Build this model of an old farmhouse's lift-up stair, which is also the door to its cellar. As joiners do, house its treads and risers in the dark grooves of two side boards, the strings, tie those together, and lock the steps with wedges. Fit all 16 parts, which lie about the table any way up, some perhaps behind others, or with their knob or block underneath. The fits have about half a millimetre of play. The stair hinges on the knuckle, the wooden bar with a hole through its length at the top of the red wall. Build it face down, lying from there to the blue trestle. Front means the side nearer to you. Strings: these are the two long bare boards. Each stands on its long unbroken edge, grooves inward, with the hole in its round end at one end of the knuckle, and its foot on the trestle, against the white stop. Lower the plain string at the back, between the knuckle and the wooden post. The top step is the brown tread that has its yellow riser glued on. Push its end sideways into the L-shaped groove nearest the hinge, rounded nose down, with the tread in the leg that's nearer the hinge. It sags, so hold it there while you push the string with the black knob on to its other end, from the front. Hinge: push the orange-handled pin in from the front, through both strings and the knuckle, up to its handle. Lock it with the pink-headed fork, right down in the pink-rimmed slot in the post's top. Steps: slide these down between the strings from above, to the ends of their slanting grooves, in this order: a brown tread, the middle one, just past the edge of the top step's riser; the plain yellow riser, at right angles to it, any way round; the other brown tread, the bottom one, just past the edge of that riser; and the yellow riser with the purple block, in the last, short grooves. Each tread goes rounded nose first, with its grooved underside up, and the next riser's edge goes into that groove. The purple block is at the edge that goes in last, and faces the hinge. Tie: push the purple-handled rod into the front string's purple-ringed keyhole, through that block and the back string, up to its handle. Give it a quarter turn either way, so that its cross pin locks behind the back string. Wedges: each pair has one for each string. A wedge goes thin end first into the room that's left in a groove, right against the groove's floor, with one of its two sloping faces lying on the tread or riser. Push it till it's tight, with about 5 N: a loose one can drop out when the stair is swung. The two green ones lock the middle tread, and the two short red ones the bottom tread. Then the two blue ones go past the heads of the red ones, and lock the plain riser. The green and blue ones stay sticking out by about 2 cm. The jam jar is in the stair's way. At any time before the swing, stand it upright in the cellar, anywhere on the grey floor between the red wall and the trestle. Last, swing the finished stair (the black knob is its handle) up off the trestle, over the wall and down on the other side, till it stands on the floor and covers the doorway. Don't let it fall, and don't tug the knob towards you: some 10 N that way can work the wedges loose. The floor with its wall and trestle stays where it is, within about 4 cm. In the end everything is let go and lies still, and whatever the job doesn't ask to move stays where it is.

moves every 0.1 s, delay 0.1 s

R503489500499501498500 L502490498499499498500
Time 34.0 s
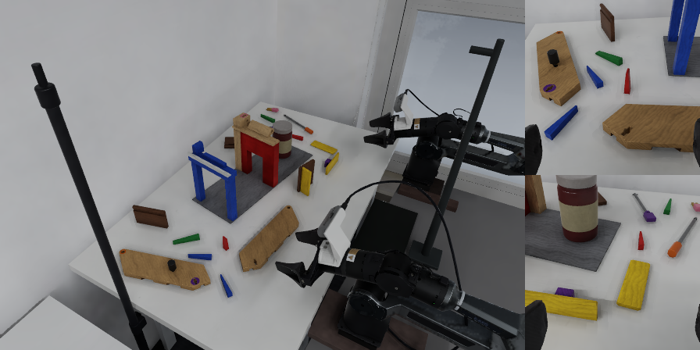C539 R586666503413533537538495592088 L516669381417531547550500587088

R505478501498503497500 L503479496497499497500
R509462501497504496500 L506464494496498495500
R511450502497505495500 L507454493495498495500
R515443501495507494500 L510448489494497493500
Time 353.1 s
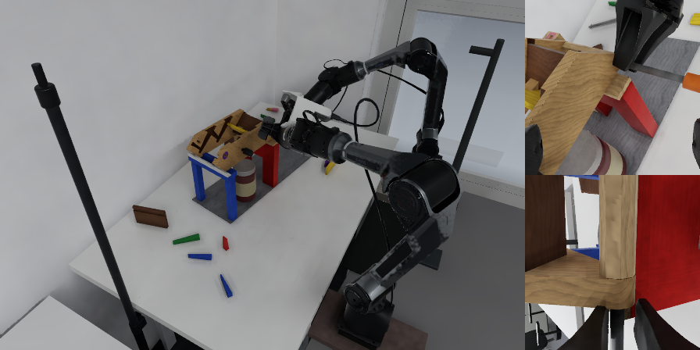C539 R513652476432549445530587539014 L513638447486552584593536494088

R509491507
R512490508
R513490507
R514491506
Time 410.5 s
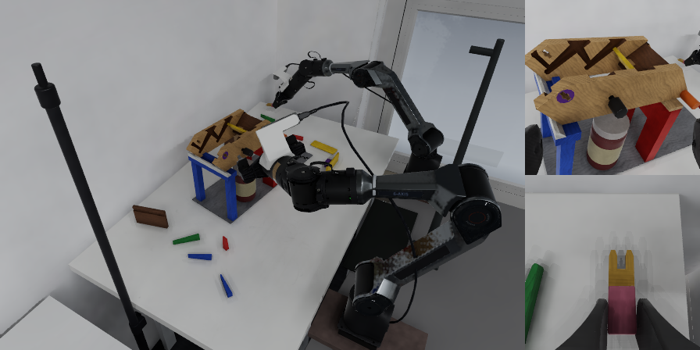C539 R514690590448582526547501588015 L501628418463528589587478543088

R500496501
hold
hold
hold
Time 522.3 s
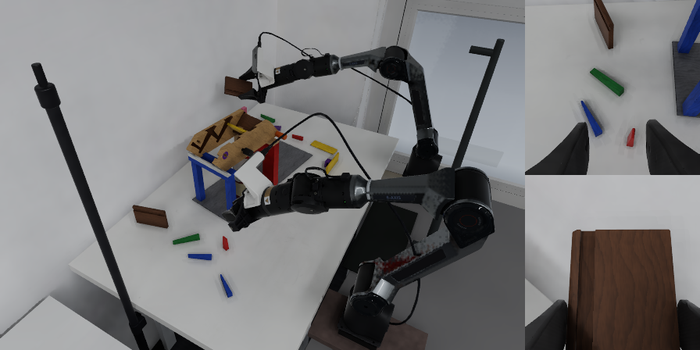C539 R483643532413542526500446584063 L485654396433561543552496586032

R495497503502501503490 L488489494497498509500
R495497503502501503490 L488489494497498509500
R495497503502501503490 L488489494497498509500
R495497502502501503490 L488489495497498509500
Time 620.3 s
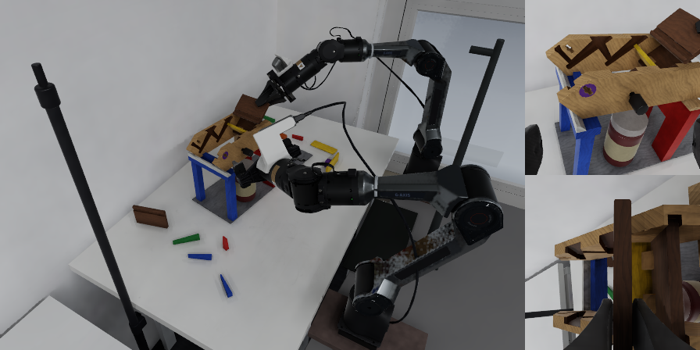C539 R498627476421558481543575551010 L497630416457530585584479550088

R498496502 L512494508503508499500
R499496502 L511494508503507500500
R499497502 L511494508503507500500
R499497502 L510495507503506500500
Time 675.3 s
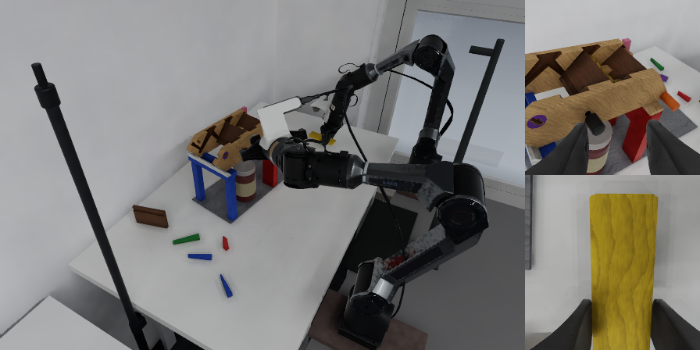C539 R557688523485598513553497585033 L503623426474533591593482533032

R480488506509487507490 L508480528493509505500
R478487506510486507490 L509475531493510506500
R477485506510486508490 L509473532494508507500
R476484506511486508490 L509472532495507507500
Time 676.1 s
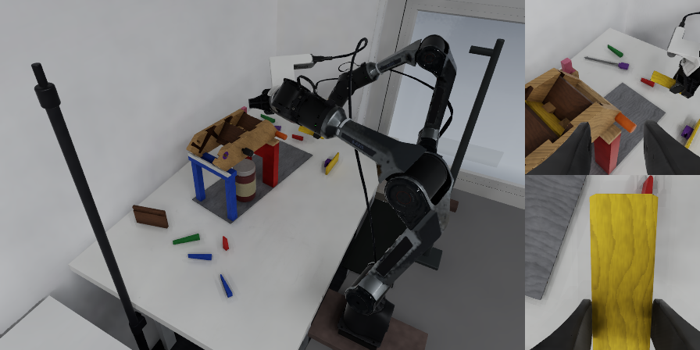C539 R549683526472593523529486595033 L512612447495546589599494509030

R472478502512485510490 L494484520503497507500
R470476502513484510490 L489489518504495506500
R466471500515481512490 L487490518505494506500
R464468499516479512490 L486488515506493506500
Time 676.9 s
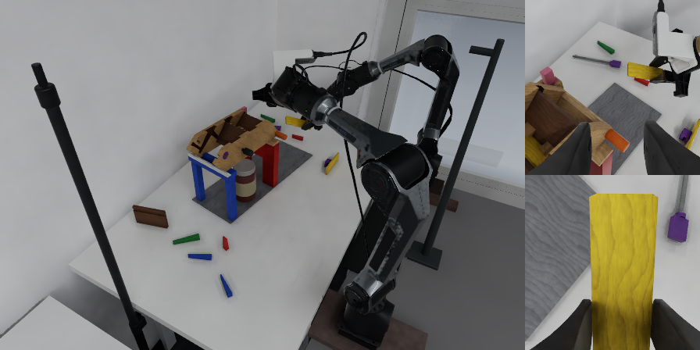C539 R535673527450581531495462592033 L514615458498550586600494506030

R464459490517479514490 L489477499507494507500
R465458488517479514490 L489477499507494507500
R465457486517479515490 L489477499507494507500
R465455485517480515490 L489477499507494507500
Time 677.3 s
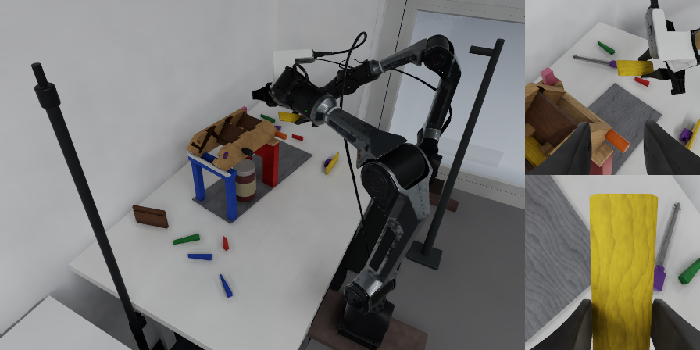C539 R528666524439573531479447582033 L514615458498550587600494506030

R466454483517480516490 L489477499507494507500
R467452482518480516490 L491479499506495506500
R469451479518480517490 L494483498505496505500
R470450477517480517490 L497489498503498503500
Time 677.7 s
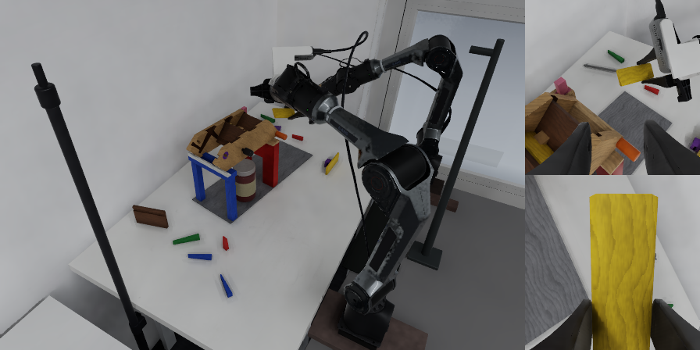C539 R521659521428563529468433567033 L511612458493546588600498509030

R471449474517480517490 L498493498502498502500
R473448473517479517490 L498494499
R474447471517479517490 L498494499
R476447469516479518490 L498494499
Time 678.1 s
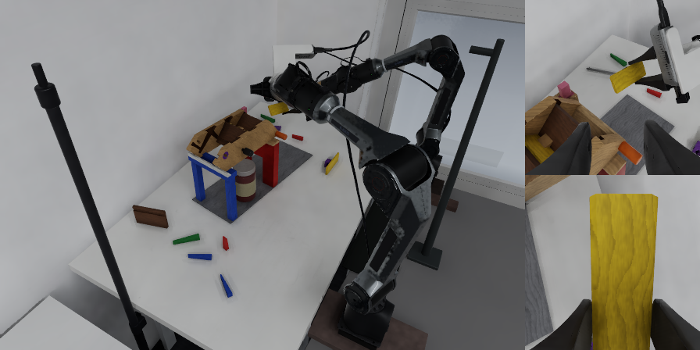C539 R516652517420554525463421550033 L511612458492546588600499509030

R479449467514480517490 L498494498
R482452468511482516490 L498494498
R485456471509485515490 L498495499
R488463477506488513490 L498496499
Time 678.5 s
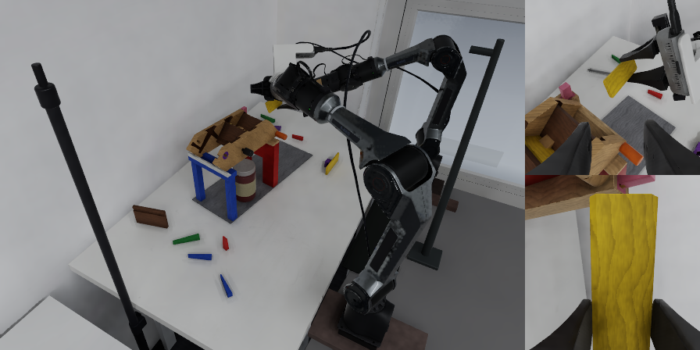C539 R511643510411542518463411529033 L511611458492545589599499510030

R490466478505490512490 L498496499
R491467479503491512490 L498496499
R491467479503491512490 L498497499
R492466480502491512490 L498497499
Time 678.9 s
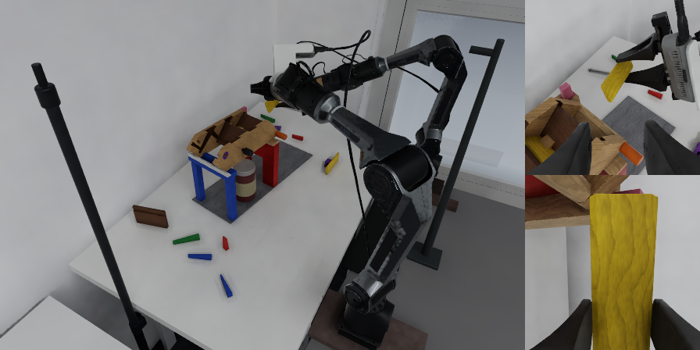C539 R510641508409539515464409519033 L511611458491545589599499510030

R492466481502491512490 L499497499
R492467480501491512490 L499497499
R492467480502491512490 L499497499
R493469481501492511490 L499498499
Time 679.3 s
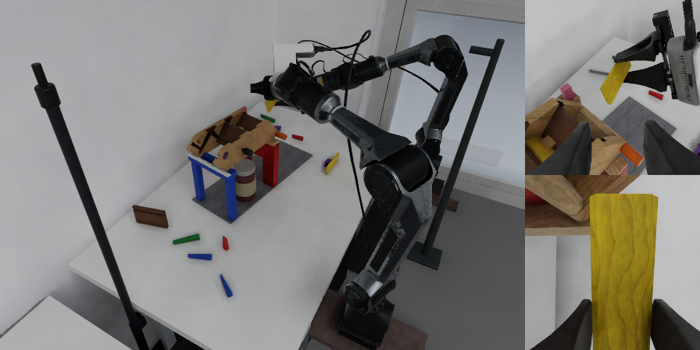C539 R509639506408536512465407515033 L511611458491545589599499510030

R494471484500494510490 L499498499
R495473485499495510490 L499497499
R496474486498495509490 L499498500
R496474487498495509490 L499498500
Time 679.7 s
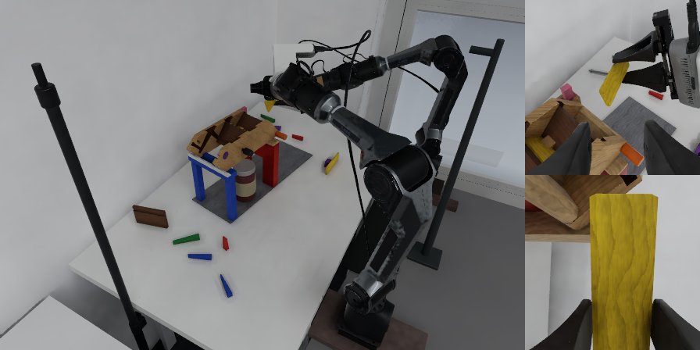C539 R509637505407535511466407512033 L511611458491545589599499510030

R496475487497495509490 L499498499
R495475488497495509490 L499498499
R495475487497496509490 L499498499
R495475487497496509490 L499498499
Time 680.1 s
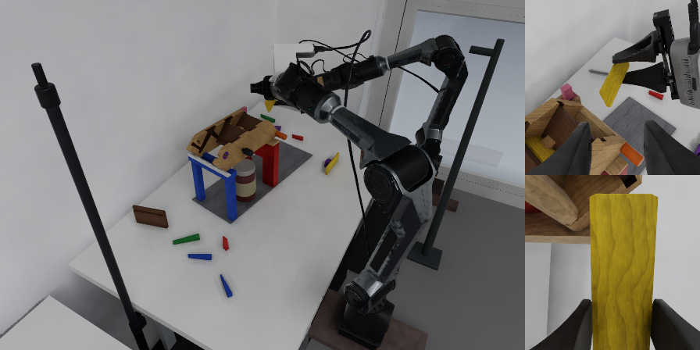C539 R509637505407535511466407512033 L511611458491545589599499510030

R496475488498496509490 L499498500
R496476489497496509490 L499498500
R496476488497496509490
R496476488497496509490
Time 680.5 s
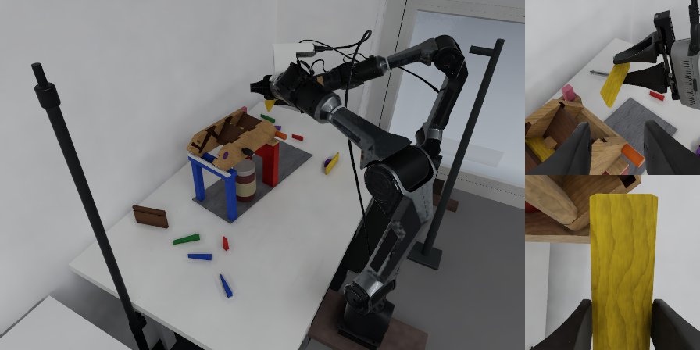C539 R509637505407535511466407511033 L511610458491545589599500511030

R496476488497496509490
R496476488497496509490
R496476488497496509490
R496476488497496509490
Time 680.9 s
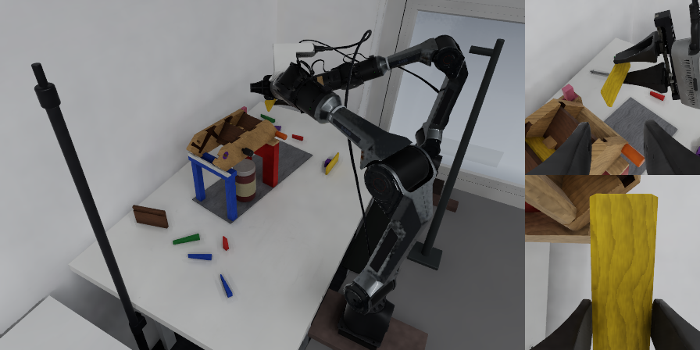C539 R509637505407535511467406512033 L511610458490545589599500511030

R496476488497496509490
R496476488497496509490
R496476488497496509490
R496477488497496509490
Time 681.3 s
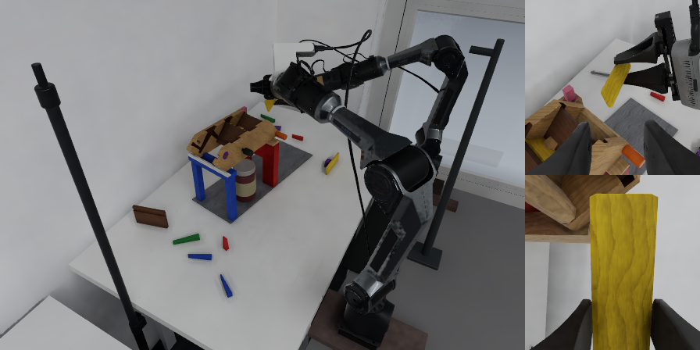C539 R509637505407535511467406512033 L511610458490545589599500511030

R496476488497496509490
R496477488497495509490
R496477488497495509490
R496477487497495509490
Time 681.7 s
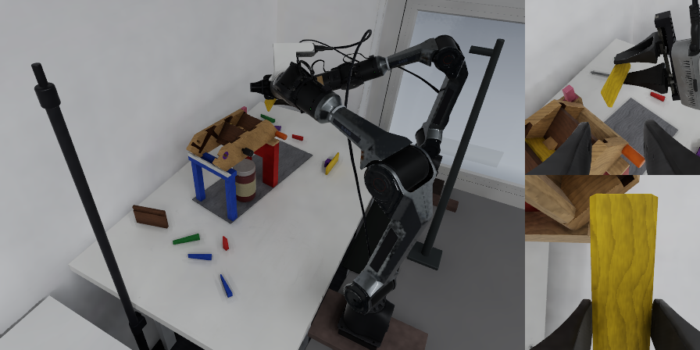C539 R509637505407534511467406512033 L511610458490545589599500511030

R496477487497496508490
R496477487497496508490
R496477488497496508490
R496477489497496508490
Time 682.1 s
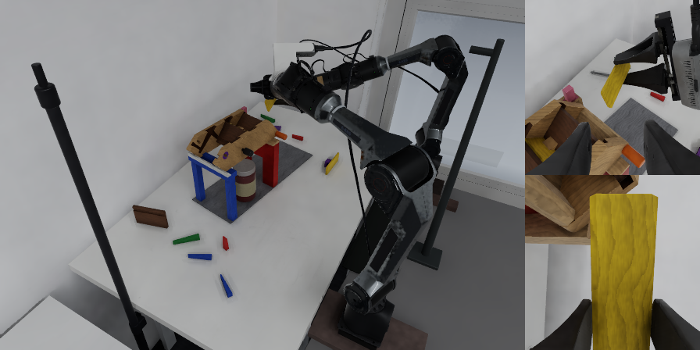C539 R509637504407534510467406512033 L511610458490545589599500511030

R496477489497496508490
R496477488497496508490
R496477488498496508490
R496477489498496509490
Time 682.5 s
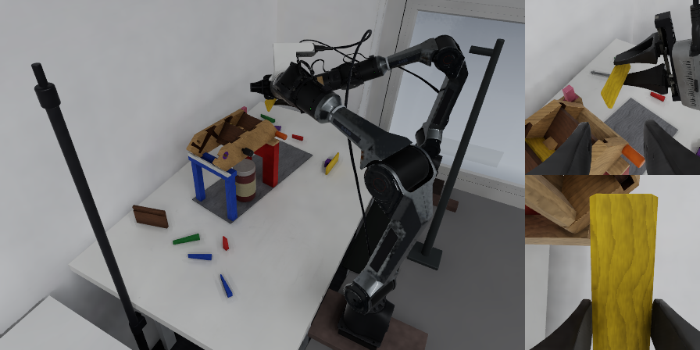C539 R509637504407535510467406512033 L511610458490545589599500511030

R496477489498496509490
R496477489497496508490
R496477488497496508490
R496477488496496508490
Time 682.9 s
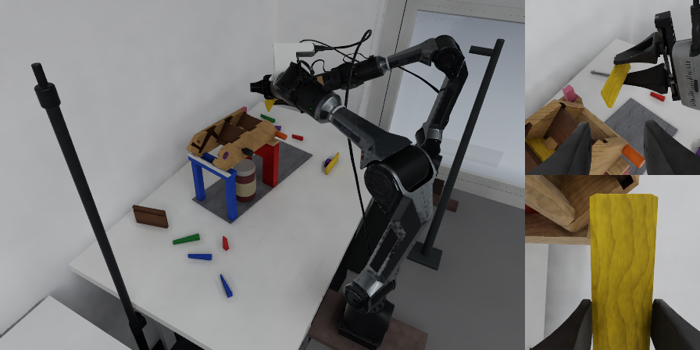C539 R509637504407534510467406511033 L511610458490545589599500511030

R496477488497496508490
R496477489497496509490
R496477489497496509490
R500500500500500500490
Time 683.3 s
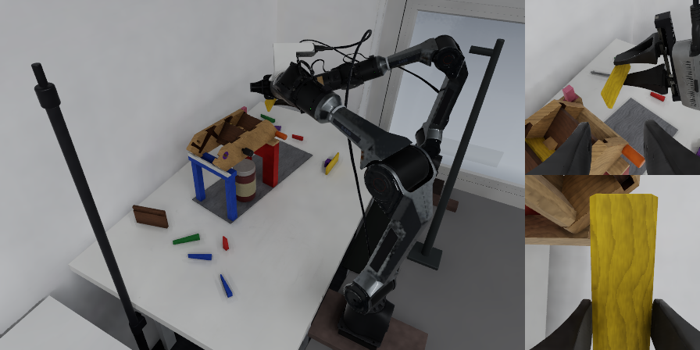C539 R509637504407534510467406512033 L511610458490545589599500511030

hold
R499498499
R498493495498498503490
R497490494498498504490
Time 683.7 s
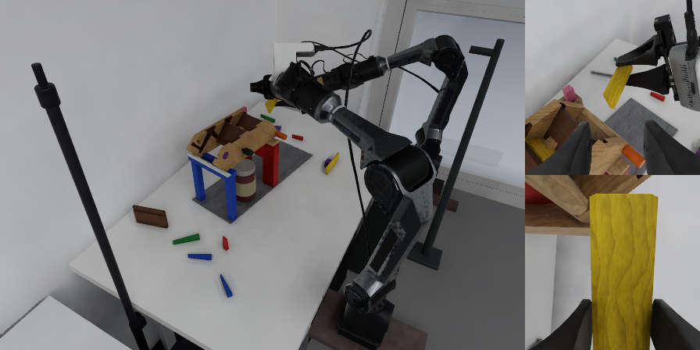C539 R510639506408537513464407510033 L511610458490545589599500511030

R496490494498498505490
R496490494498498505490
R496489493497497505490
R496490493497497505490
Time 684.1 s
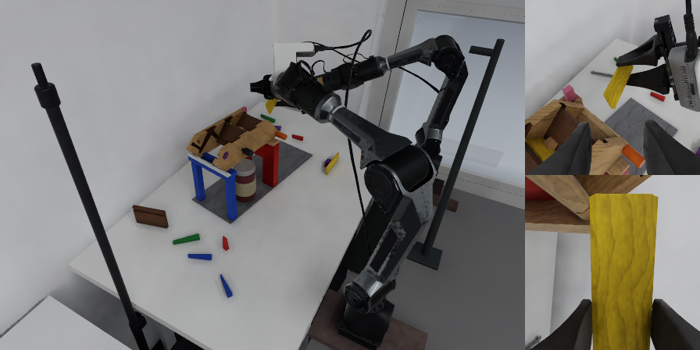C539 R510639506408538513463407510033 L511610458490545589599500511030

R496490492496497505490
R496489493497497505490
R496489493497497505490
R496489493497497505490
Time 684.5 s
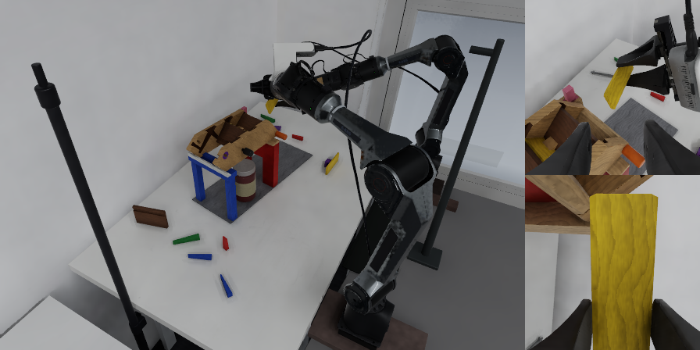C539 R510639506408538513463408510033 L511610458490545589599500511030

R496489493497498505490
R496489493497498505490
R496489493498497505490
R496489493497497505490
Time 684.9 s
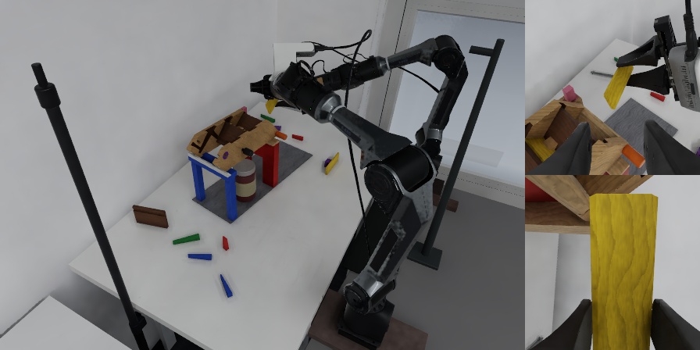C539 R510639506408538513463408510033 L511610458490545589599500511030

R496489493497498505490
R496489493497498505490
R496489493497497505490
R496489493497497505490
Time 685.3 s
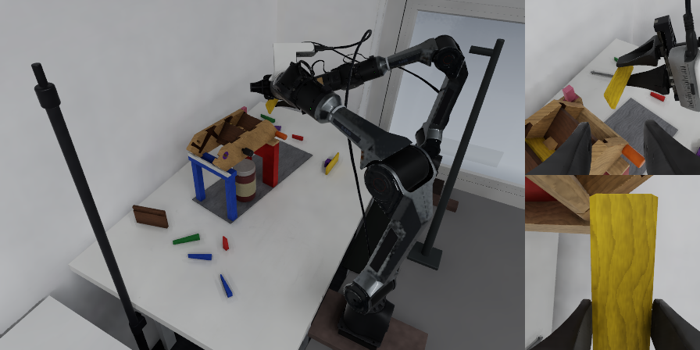C539 R510639506408538513463408510033 L511610458490545589599500511030

R496489493497497505490
R496488493497497506490
R496488493497498506490
R496488493497498506490
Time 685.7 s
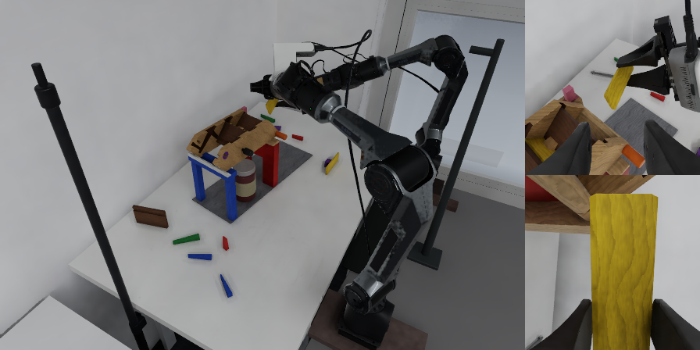C539 R510640506409538513463408510033 L511610458490545589599500511030

R495488493497497506490
R495488492497497505490
R496488492497497505490
R496488492497497505490
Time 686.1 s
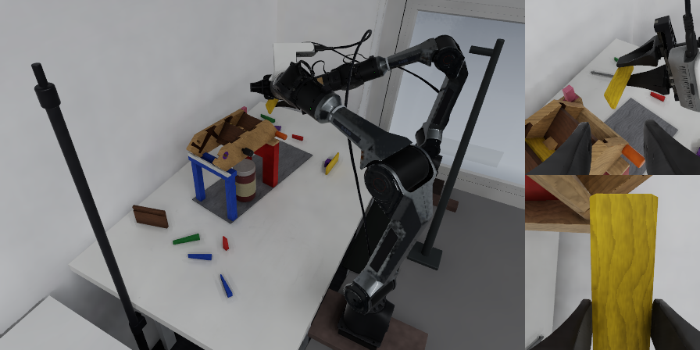C539 R510640506409538513463408510033 L511610458490545589599500511030

R495488493497497506490
R495488493497497506490
R496491495498498504490
R499497498499500502490
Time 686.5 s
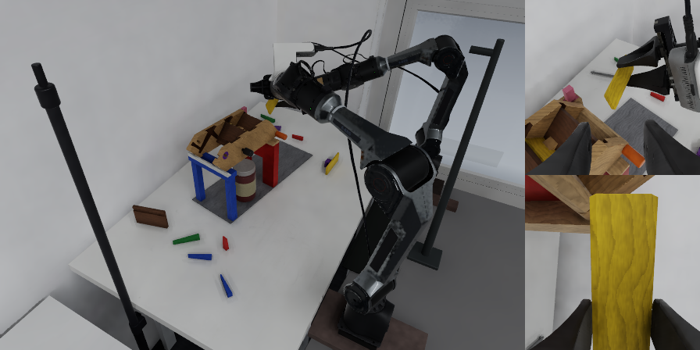C539 R510640506409538513463408509033 L511610458490545589599500511030

R500500500500500500490
R499498498
R497494496498499503490
R496492494498498504490
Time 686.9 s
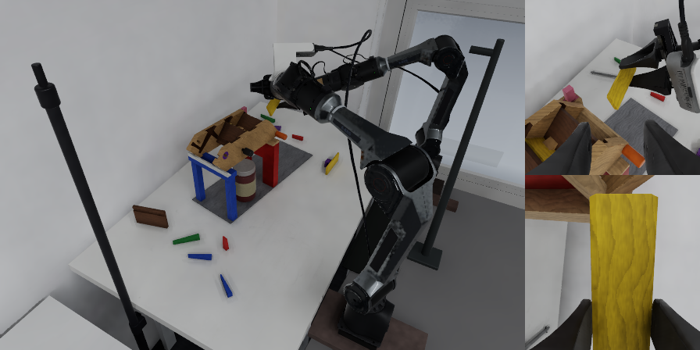C539 R511642508410541516460409508033 L511610458490545589599500511030

R496491493498498505490
R496491493497498505490
R496491493497498505490
R495490493497498505490
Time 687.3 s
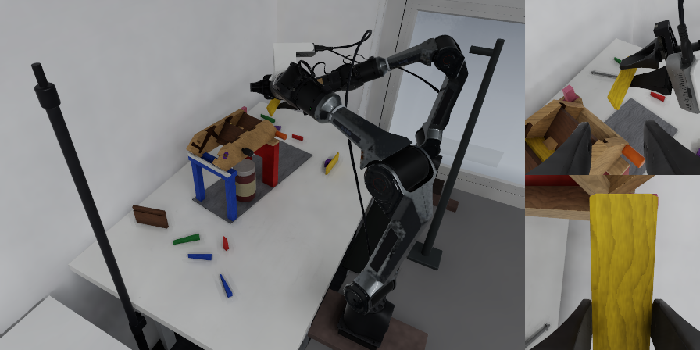C539 R511642508410542516459409508033 L511610458490545589599500511030

R495490492497497505490
R495490492497497505490
R495490492497497505490
R495490492498497505490
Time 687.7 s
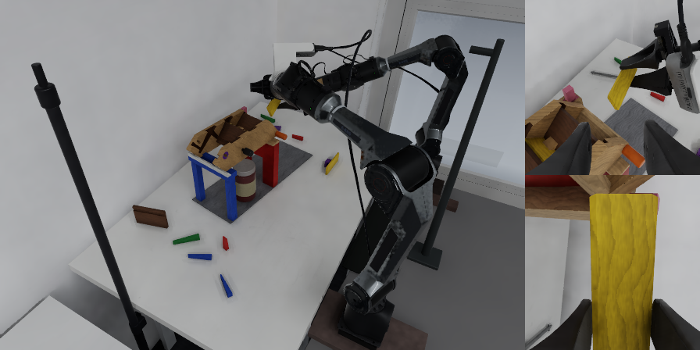C539 R511642508411542516459409509033 L511610458490545589599500511030

R495489493497497505490
R495489493497497505490
R495489493497497505490
R495489493498497505490
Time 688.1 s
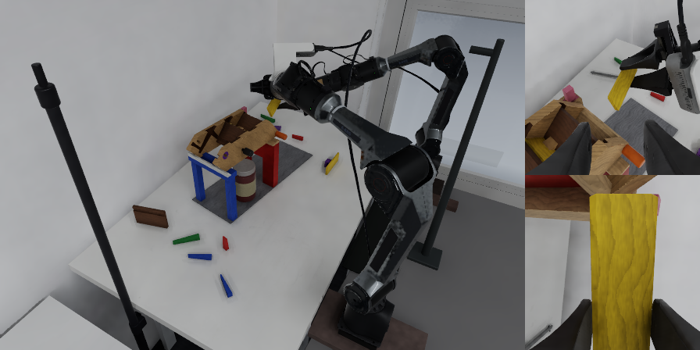C539 R511642508411542516459409509033 L511610458490545589599500511030

R495489493498498505490
R495489493498498505490
R495489493498498505490
R495489493497497505490
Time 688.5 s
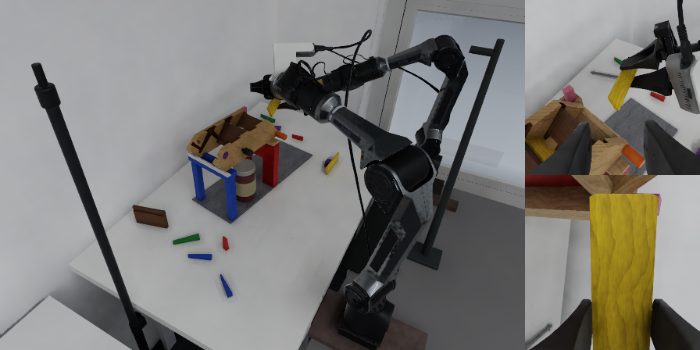C539 R511642508411542516459409508033 L511610458490545589599500511030

R495489492497497506490
R494489492497497506490
R494488492498497506490
R494488492497497506490
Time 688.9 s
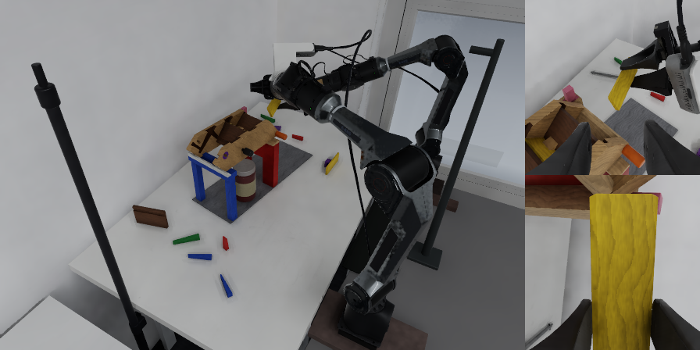C539 R512642508411542517458409508033 L511610458490545589599500511030

R494488492497497506490
R494488492497497506490
R494488492497497506490
R494489492497497506490
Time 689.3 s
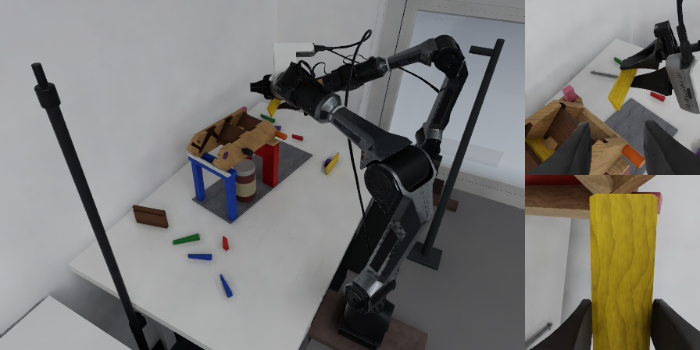C539 R512642508411542517459409508033 L511610458490545589599500511030

R494488492497497506490
R494488492497497506490
R494488492497497506490
R494488492497497505490
R494488492497497505490
R494488492497497506490
R494488492498497506490
R494488492498497506490
